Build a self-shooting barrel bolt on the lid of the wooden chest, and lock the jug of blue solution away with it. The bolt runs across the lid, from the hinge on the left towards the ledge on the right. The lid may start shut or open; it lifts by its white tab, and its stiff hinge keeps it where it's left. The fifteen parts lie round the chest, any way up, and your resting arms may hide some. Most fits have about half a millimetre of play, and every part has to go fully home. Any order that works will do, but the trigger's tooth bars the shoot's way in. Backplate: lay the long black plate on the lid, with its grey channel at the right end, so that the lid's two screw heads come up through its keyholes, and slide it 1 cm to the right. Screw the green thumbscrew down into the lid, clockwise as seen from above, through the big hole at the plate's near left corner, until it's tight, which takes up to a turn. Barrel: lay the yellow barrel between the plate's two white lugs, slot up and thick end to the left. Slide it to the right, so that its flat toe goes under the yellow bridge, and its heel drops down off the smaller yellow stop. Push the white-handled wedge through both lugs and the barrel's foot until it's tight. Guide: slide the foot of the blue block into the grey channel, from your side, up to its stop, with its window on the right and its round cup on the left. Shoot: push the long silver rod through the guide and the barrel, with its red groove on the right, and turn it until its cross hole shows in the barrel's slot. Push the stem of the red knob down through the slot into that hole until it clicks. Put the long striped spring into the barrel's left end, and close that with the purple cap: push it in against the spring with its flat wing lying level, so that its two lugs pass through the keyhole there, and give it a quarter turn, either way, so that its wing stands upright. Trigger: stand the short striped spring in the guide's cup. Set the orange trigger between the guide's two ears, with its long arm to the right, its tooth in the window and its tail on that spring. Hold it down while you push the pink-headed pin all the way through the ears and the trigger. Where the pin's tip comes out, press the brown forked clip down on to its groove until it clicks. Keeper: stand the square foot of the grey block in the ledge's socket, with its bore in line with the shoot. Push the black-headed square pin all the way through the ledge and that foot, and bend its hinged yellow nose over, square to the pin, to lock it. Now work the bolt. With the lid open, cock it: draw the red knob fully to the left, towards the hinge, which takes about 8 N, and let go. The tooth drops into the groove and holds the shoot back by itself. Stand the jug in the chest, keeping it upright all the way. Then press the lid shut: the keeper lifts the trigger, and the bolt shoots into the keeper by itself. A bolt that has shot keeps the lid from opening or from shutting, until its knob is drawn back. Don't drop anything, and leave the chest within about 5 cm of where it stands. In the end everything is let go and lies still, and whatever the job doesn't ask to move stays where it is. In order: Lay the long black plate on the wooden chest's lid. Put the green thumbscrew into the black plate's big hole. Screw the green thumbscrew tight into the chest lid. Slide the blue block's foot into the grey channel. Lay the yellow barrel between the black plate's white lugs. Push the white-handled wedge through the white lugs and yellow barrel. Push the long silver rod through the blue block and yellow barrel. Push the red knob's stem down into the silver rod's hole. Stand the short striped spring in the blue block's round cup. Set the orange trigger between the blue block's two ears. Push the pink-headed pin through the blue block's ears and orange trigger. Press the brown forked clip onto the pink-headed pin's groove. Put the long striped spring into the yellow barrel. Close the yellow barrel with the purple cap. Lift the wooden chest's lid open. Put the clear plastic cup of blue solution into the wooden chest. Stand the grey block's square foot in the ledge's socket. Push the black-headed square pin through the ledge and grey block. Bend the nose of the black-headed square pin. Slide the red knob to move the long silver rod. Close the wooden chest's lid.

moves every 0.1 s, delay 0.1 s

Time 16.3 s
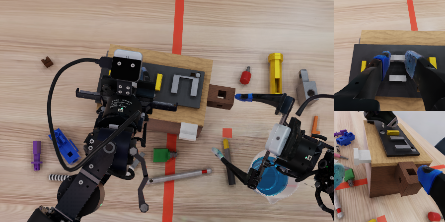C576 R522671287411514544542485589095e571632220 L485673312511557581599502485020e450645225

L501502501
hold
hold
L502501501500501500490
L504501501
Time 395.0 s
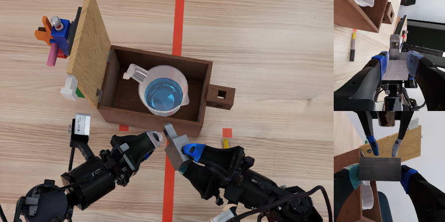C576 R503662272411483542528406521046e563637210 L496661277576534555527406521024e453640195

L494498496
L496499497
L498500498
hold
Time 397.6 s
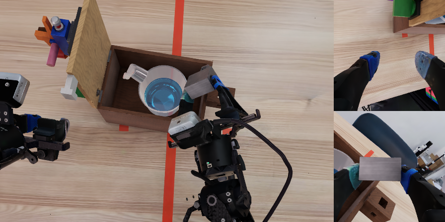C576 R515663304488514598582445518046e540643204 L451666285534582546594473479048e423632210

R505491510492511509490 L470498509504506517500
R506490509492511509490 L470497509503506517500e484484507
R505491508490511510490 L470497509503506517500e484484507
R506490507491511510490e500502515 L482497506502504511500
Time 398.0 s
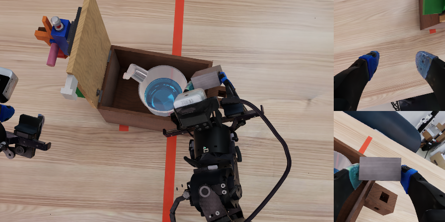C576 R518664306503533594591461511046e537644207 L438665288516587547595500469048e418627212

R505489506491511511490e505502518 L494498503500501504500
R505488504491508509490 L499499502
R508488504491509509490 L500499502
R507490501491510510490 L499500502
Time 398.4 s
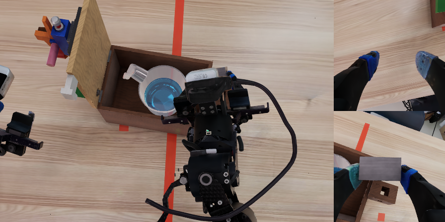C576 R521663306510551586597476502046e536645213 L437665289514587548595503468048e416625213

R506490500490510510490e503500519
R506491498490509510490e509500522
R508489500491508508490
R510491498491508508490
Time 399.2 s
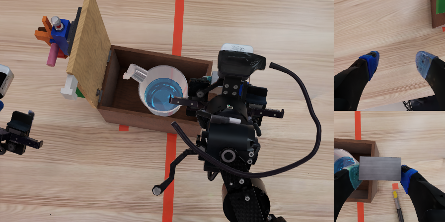C576 R524662301510576565599499485046e536644222 L437665289514587548595503468048e416625213

R504503500498503501490
R504503500499503501490
R503501501
R502500501
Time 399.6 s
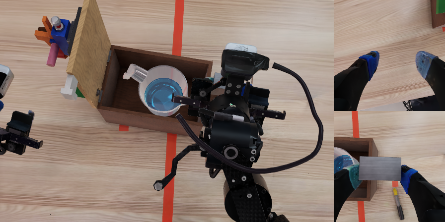C576 R525663301511577562598500483046e536644222 L437665289514587548595503468048e416625213

R502499501
R502499501
R502499501
R502499501
hold
R500501501501499500490
R500502501
R500502500
hold
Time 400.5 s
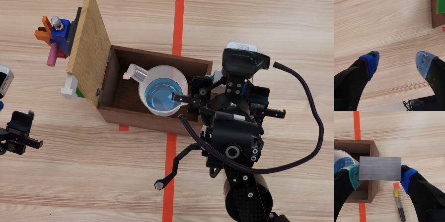C576 R525663302510576564598501483046e536644222 L437665289514587548595503468048e416625213

hold
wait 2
R500502499501500499490
R500503498
R500505498
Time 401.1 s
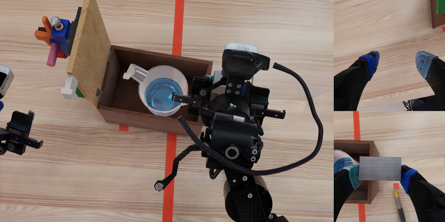C576 R525663301510576564598501483046e536644222 L437665289514587548595503468048e416625213

R500504499
R501504499
R501505499
R502507499
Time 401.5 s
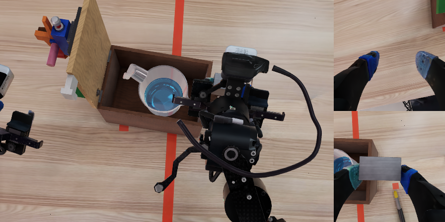C576 R525665301511576564598501483046e536644221 L437665289514587548595503468048e416625213

R502508500
R501507500
R501506500
R501507500
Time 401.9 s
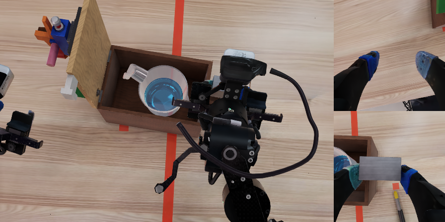C576 R525668301511576564599500483046e537645220 L437665289514587548595503468048e416625213

R501507500
R501507500e505500500
R501507500e505500500
R501506500
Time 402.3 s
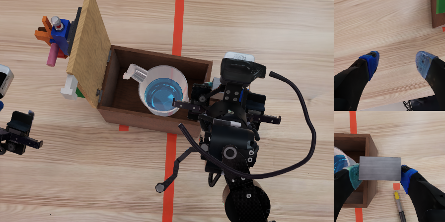C576 R525671301510576564598501482046e537645219 L437665289514587548595503468048e416625213

R500506500500501499490
R500507499
R501506498
R501504498
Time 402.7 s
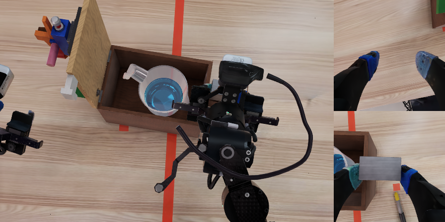C576 R525672301511575565598501482046e537645219 L437665289514587548595503468048e416625213

R500500500
R500500500500500500490
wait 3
R500500499
R500500499500500500514
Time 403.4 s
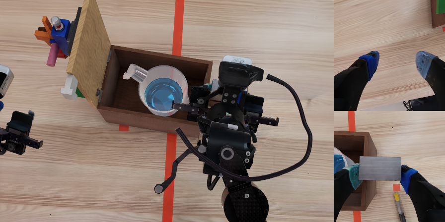C576 R525672301511575565598501482046e537645218 L437665289514587548595503468048e416625213

R500500499500500500508
R500500499500500500506
hold
hold
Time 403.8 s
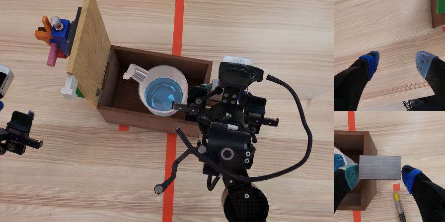C576 R525672301511575565598501482054e538645218 L437665289514587548595503468048e416625213

hold
R499491492
R497483485
R500491476499497501500
R503503471497495502500
R508519469497494500500
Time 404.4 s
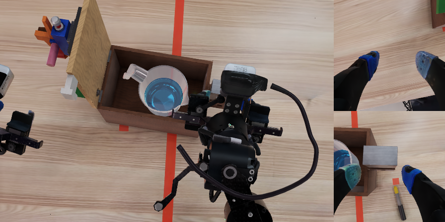C576 R525668293509575565599502485054e540644212 L437665289514587548595503468048e416625213

R509526472499493499500
R510527475498495499500
R511526476500495499493
R511528476503494498493
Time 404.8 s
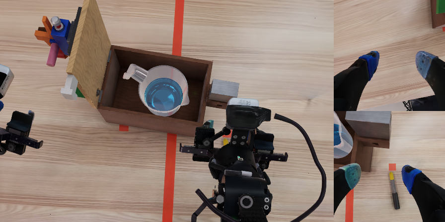C576 R527676285503573568600503493051e545642200 L437665289514587548595503468048e416625213

R509524479500496498500e505491477
R508523475498496499494e506489477
R509521474501495501494
R509523472500494500500
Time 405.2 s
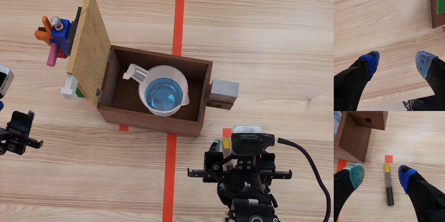C576 R529684277498571571600503500042e548638191 L437665289514587548595503468048e416625213

R511524471500495498495
R509522473501495499495
R508522473500496499500
R506517478500497499500
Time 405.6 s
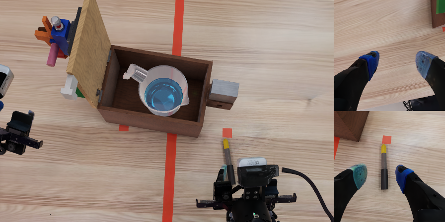C576 R532692268494568573600502506037e551633185 L437665289514587548595503468048e416625213

R503514482500497499500
R502511485
R501510487500498499500
R501508490
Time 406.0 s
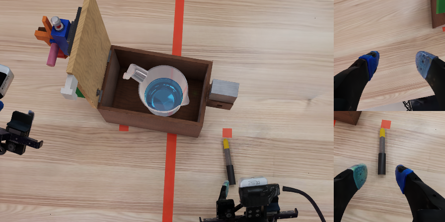C576 R533695263493567574600501508037e552631182 L437665289514587548595503468048e416625213

R501507491
R500506492500498499500
R500506492
R500506491
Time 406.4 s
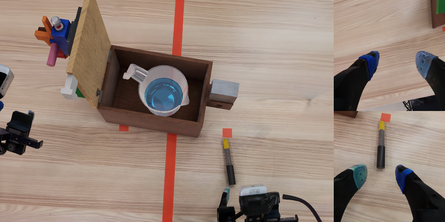C576 R533697260493567574600500509037e552630181 L437665289514587548595503468048e416625213

R500505493
R500504496
R499502498
hold
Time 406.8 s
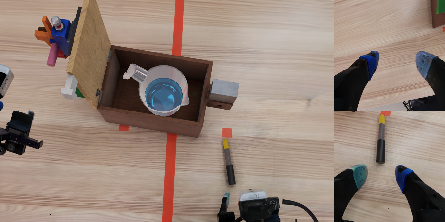C576 R534698259493567574600500510037e552630181 L437665289514587548595503468048e416625213

hold
R498506506501499501495
R496510512501498501495
R496511517501499501495
R495510519
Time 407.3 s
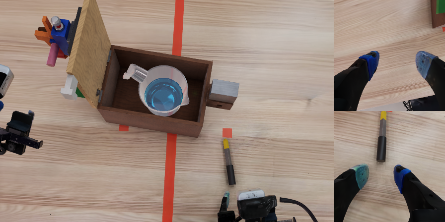C576 R533702260491567573599500512032e551632183 L437665289514587548595503468048e416625213

R495511519
R495511519
R496506513
R497501507
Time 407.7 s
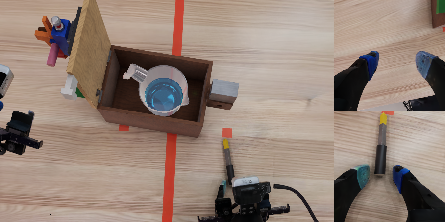C576 R532706266491567574599500512031e550636188 L437665289514587548595503468048e416625213

R498500502
R498500502500500501469
R498500502500500501469
R499500502501500500484
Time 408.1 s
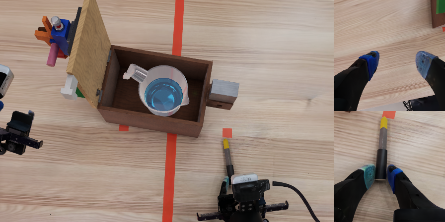C576 R532706266491566574599500512013e549636189 L437665289514587548595503468048e416625213

R499499501500500500487
R499500500500500500487
R500500500500500500487
R501492500
R502484500
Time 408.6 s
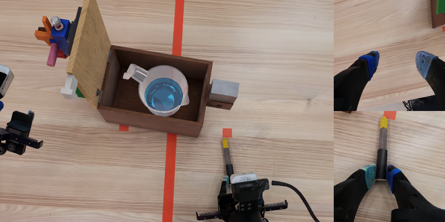C576 R531706267490567574599501513013e550636188 L437665289514587548595503468048e416625213

R503480500
R505482497
R505489498
R504496498
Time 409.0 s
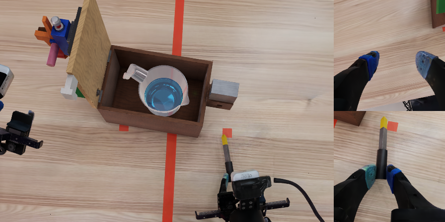C576 R530699267489565575599502513013e551634186 L437665289514587548595503468048e416625213

R504500498
R504500499
R504499499
R504499499
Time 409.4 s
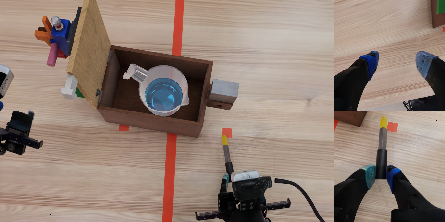C576 R531699267489566575599501513013e551634186 L437665289514587548595503468048e416625213

R503500499
hold
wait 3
R495495502500503507490
R491490504501506515490
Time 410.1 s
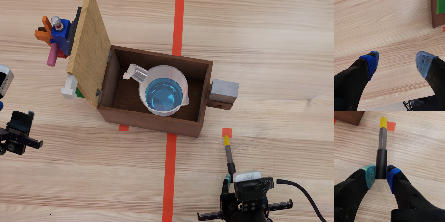C576 R532698267489566574599504511013e551634185 L437665289514587548595503468048e416625213

R488486506502506518490
R487486506501506518490
R487485506501507518490
R487485506502507518490
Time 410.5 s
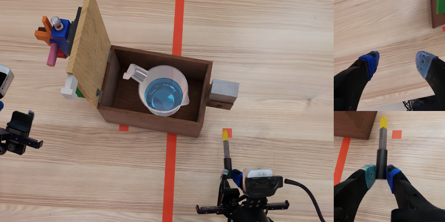C576 R528693269480561577596528502013e550633184 L437665289514587548595503468048e416625213

R487486506502506518490
R488486506502506518490
R489485506502507518490
R489485506502507518490
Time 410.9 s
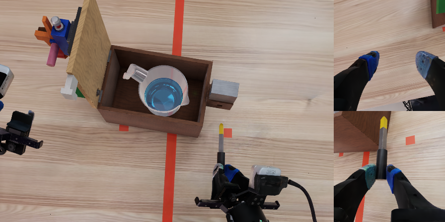C576 R523689271473553580586551495013e547633183 L437665289514587548595503468048e416625213

R488485506502507518490
R489486507501507518490
R492490507501504512490
R496493508501502506490
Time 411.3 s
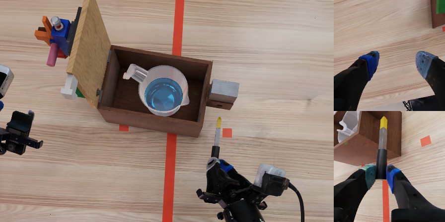C576 R520684273469546583572568489013e545634183 L437665289514587548595503468048e416625213

R497495509501501504490
R497494511502501504490e503504507
R497495508502501503490e505503506
R498498504
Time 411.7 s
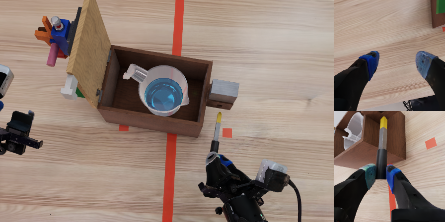C576 R520683275469544584569572488013e544634184 L437665289514587548595503468048e416625213

R499500502
R499499502
R499498502
R499498502
R499499502
hold
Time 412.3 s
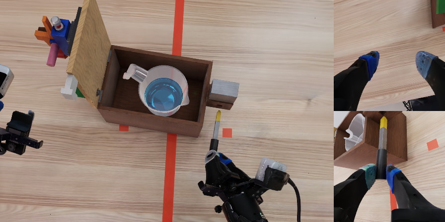C576 R519683276468544584569572489013e545635184 L437665289514587548595503468048e416625213

hold
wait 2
R501499502
R502498504500500498490
R502498505
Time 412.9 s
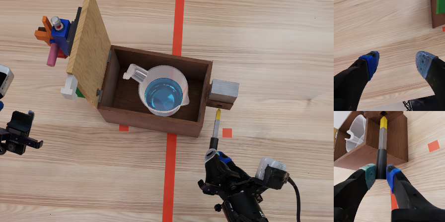C576 R520683276469544584569572488013e545635185 L437665289514587548595503468048e416625213

R501497505
R501498505
R501500505
R501500505
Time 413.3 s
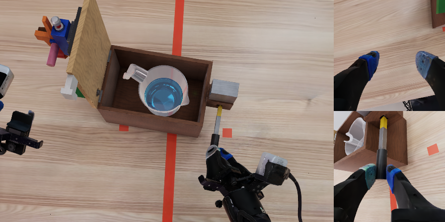C576 R520682278469544585569571488013e545636186 L437665289514587548595503468048e416625213

R501500505
R501500506
R501500507
R501499508
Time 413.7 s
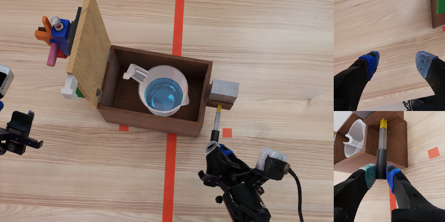C576 R520682280469544584570571489013e545637188 L437665289514587548595503468048e416625213

R501499508
R501499507
R501499507
R501499507
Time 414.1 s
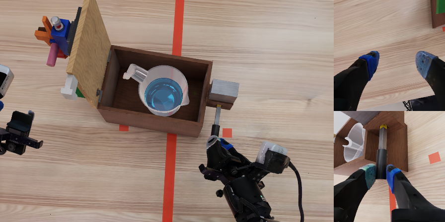C576 R520682282469544584570571489013e546638190 L437665289514587548595503468048e416625213

R501499508
R501499508
R501499508e504502507
R501499507e505502507
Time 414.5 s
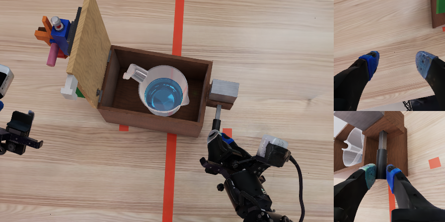C576 R521682285469544584569571488013e546639192 L437665289514587548595503468048e416625213

R502499507
R502499507
R502499508
R500498506
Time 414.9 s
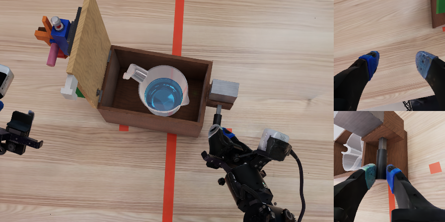C576 R521682288469544584570571488013e547639194 L437665289514587548595503468048e416625213

R499497504
R500498503
R503500502
R503500502
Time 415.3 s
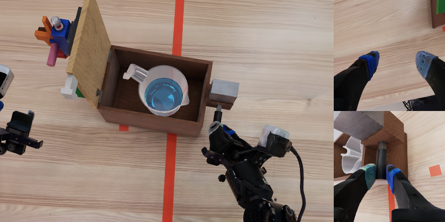C576 R522682288469545584570571488013e547640195 L437665289514587548595503468048e416625213

R502501502
R500499502
R499498502
R499499504
